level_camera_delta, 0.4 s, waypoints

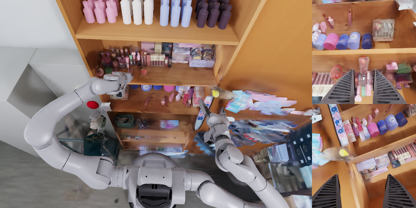R 307 779 474, 7 36 93, -93 -32 19, 119. L -167 844 725, 6 67 74, -100 -1 9, 50. Camera 1270, 2 85 52, 100 -2 0

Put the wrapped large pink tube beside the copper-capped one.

L504533540500500500496
